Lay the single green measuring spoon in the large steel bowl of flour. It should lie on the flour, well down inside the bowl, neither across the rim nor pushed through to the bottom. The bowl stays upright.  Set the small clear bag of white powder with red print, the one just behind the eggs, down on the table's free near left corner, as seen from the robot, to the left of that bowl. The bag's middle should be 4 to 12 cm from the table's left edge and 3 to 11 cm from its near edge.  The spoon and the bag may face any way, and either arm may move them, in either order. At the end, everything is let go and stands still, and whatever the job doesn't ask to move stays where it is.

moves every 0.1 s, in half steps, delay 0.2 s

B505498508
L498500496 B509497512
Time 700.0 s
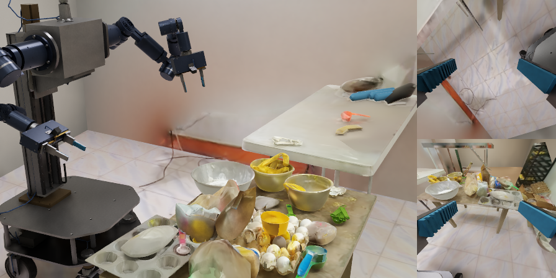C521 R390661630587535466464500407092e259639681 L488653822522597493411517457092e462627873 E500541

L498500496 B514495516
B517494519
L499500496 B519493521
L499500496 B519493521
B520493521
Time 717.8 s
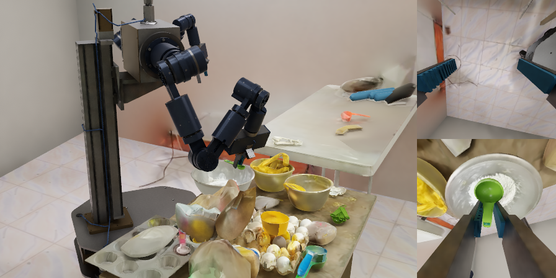C521 R526687668475591532420499440015e499663620 L497653875521597510465517408092e444627895 E456553

R475550517498488501490
R490540507
R496522502e492492477
R498506501e502492480
hold
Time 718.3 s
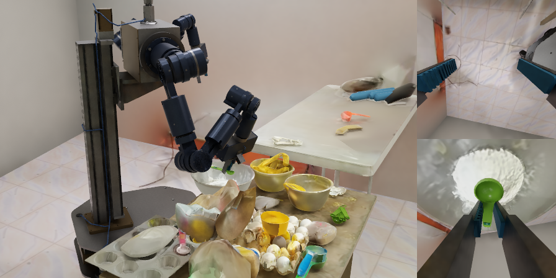C521 R519698674472592528428499431015e494662617 L497653875521597510465517408092e444627895 E456553

hold
hold
R500518500502498499490
R500534500
R499544498
R499550498
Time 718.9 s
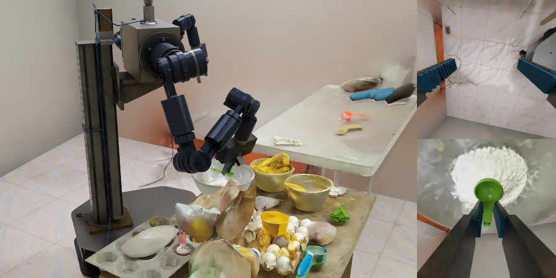C521 R519701674472591529428500430015e493662615 L497653875521597510465517408092e444627895 E456553

R499540498
R500526500
R500520500
R500520500
R500512500500500500524
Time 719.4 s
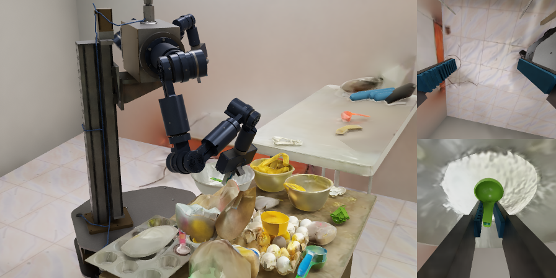C521 R520710673472592529428500431015e489661613 L497653875521597510465517408092e444627895 E456553

R500504500500500500524
R500500500500498500514
hold
hold
hold
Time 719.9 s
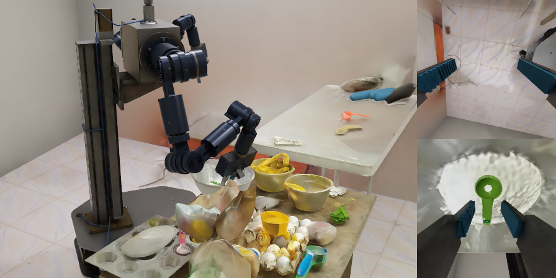C521 R519712673472592529428499430039e488661613 L497653875521597510465517408092e444627895 E456553

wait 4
R498482501
R500462500
R503430497500502500500
R505408496
R527404476498514501500
R549408457496526500500e569466462
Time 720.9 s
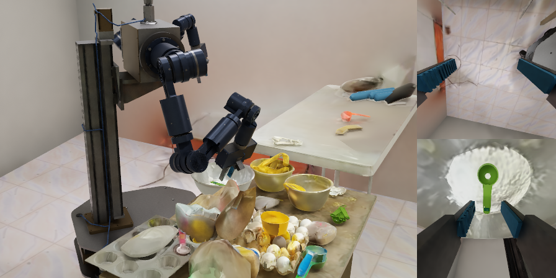C521 R519698674471591529428499431039e494660613 L497653875521597510465517408092e444627895 E456553

R568440441495534498509e550452433
R578474428493540499509
R575492427492544501508
R573498430494544500506e499464446
R571500433494544500506e498462444
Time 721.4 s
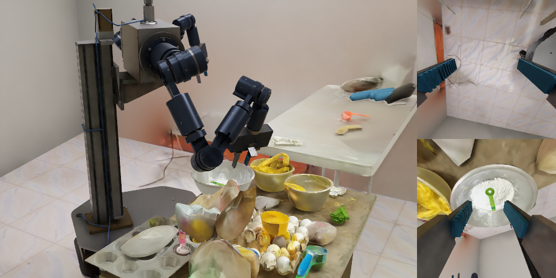C521 R536685658480593531410495457051e504653604 L497653875521597510465517408092e444627895 E456553

R571500431492544501505
R570500434492544501507
R570500434494544500505
R570500435494544500506
R569498436494544500505
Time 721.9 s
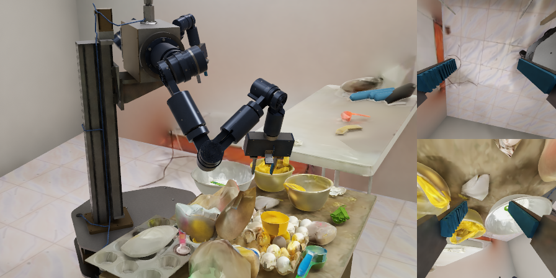C521 R553685642491595531400493494061e505647596 L497653875521597510465517408092e444627895 E456553

R569498436493544499506
R570500435491544499505
R570500434492544501507
R570498434494544501505
R571498433494544501506
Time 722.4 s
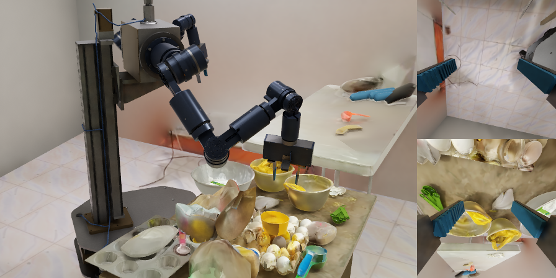C521 R571685624503597526407494535073e509643594 L497653875521597510465517408092e444627895 E456553

R571498433494544501505
R571500433494544501507
R575502431491544499505
R573520432493540499506
R570538435494538501505
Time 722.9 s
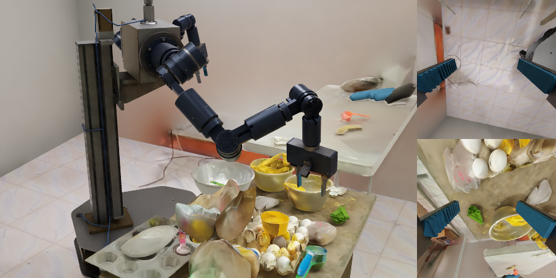C521 R590685606511598516429496571085e518638595 L497653875521597510465517408092e444627895 E456553

R548556456496526502500
R530566474497514499500
R512560488500508500500
R503546497
R500522500
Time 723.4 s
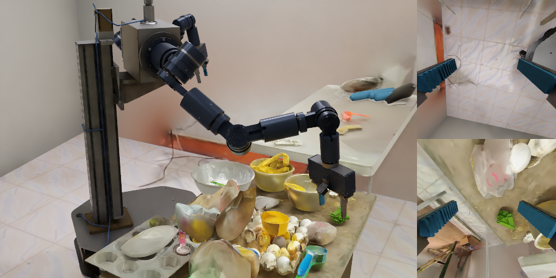C521 R604699593514599509450499587090e526636599 L497653875521597510465517408092e444627895 E456553

R500506500
hold
hold
R497516503
R493532505498502501500
R493538503
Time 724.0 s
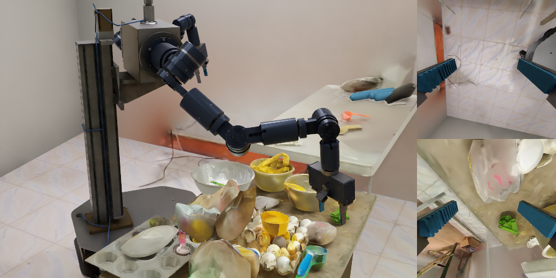C521 R604703593514599509450499587090e525637600 L497653875521597510465517408092e444627895 E456553

R494540502
R498540501
R500540500
R500532500
R498528501
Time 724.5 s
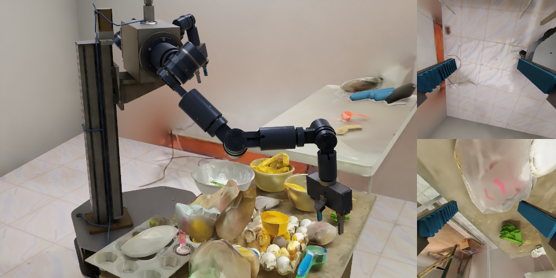C521 R603713594514599508451500587090e524640602 L497653875521597510465517408092e444627895 E456553

R500516500499500498460
R500504500500500500460
R498500501500500500460
R500500500500500500460
R500502500500500500460
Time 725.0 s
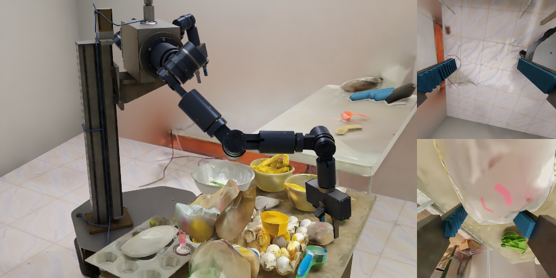C521 R603717594515599508450500587049e523641603 L497653875521597510465517408092e444627895 E456553

R500502500500500500460
R500500500500500500460
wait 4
R514488498
R526476495
R523440499
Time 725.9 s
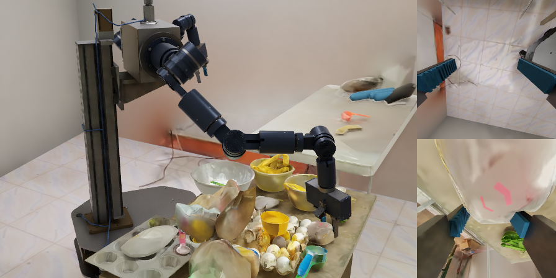C521 R604717594515599509451500587048e524640602 L497653875521597510465517408092e444627895 E456553

R513410499
R504388500
R500378504
R484390533500488500490
R468404562500478500490
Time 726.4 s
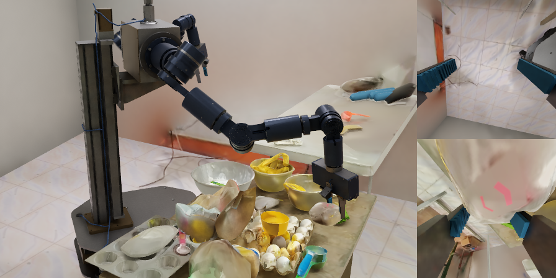C521 R606696594514599508450500587048e528635601 L497653875521597510465517408092e444627895 E456553

R452444588500472500490
R446480603500468500490e487540525
R441494612500464500490e488546533
R442496614500462500490
R440498615500462500490
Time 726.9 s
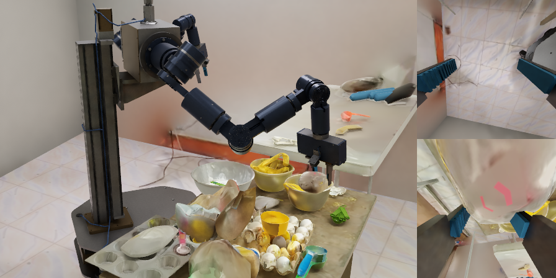C521 R595679618513599511429501570048e527638604 L497653875521597510465517408092e444627895 E456553

R440498615501462502490
R441498612501460502490
R441498612500460500490
R440498615500460500490
R442496614500460500490e513502531
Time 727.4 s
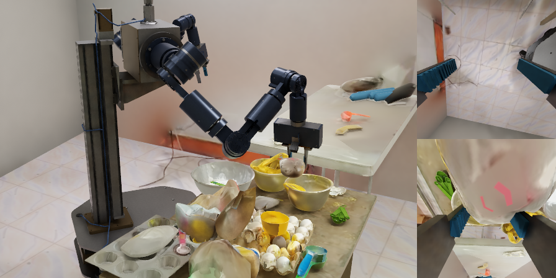C521 R581678645508599515410500544048e526645612 L497653875521597510465517408092e444627895 E456553

R442496614500460500490e520496531
R441496612500460500490
R442496614500460500490
R442496614500460500490
R443496611500462500490e529486557
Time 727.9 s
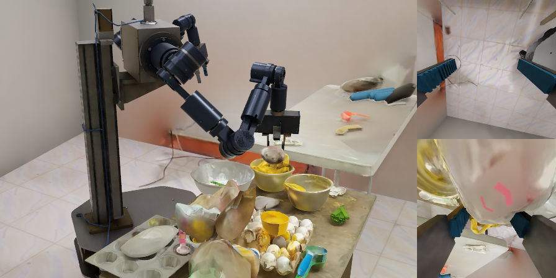C521 R565677675501599516400500508048e530646624 L497653875521597510465517408092e444627895 E456553

R443494611500462500490e531480557
R443494611500462500490
R442494614500462500490
R442500614502464499490
R442504614502464499490
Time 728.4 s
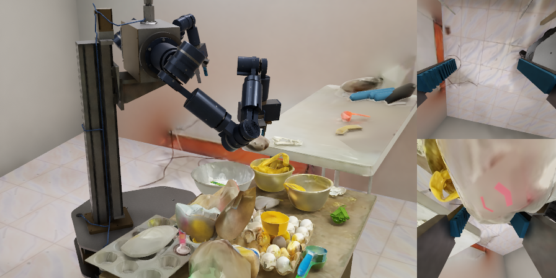C521 R548676708495599515405500469048e536644644 L497653875521597510465517408092e444627895 E456553

R453542589500472500490e494498553
R467578564500482500490e479516522
R484586529500492500490
R495578509
R499556498
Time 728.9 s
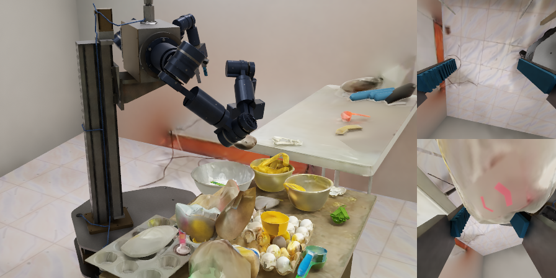C521 R537688729492599514414500449048e535645658 L497653875521597510465517408092e444627895 E456553

R499538498
R500518500
R498506501
hold
hold
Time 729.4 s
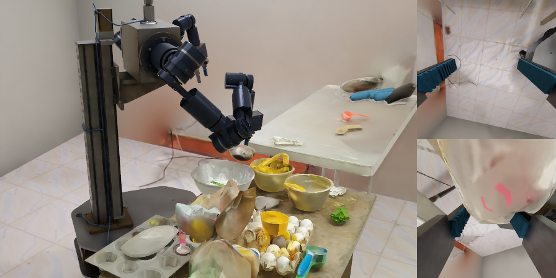C521 R537697728492599514414500450047e531649655 L497653875521597510465517408092e444627895 E456553

R502520499
R501542497
R499562498
R499576498
R499560498498498501490
R499540498
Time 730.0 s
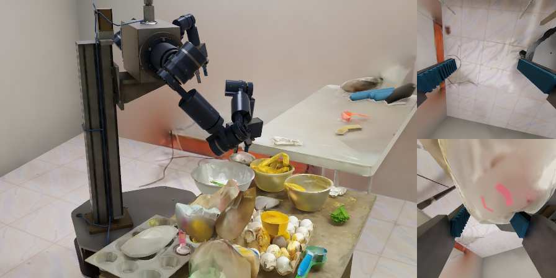C521 R538709729492599515414500449047e528651653 L497653875521597510465517408092e444627895 E456553

R500528500
R500526500e485512500
R500514500500500500540e487510501
R498502501500500500540
R498500501500500500530
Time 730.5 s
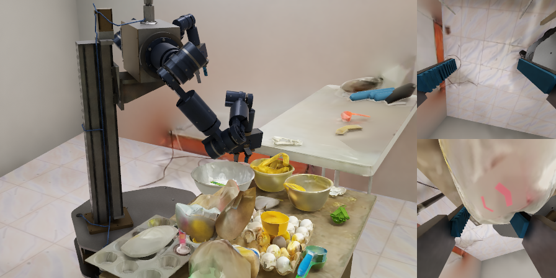C521 R538717728492599513414499449056e526653652 L497653875521597510465517408092e444627895 E456553

R501500502500500500508
hold
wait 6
R500486500
R500472500
R500446500
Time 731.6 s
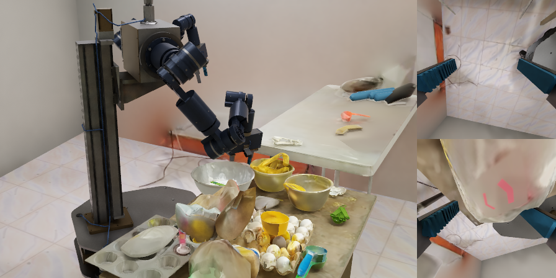C521 R538716728491599513414500448087e526653653 L497653875521597510465517408092e444627895 E456553

R500424500
R500414500
R500414500
R501426502e512488528
R501442502e505492526
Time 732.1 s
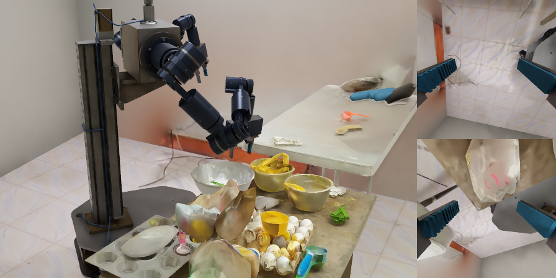C521 R537699728491599513414499449087e529650655 L497653875521597510465517408092e444627895 E456553

R498460501
R500474500
R500488500
hold
hold
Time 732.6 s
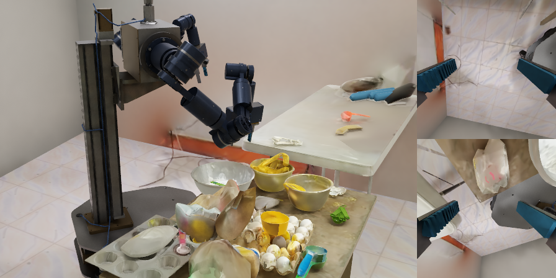C521 R537687728491599513414500448087e532647660 L497653875521597510465517408092e444627895 E456553

hold
hold
hold
hold
hold
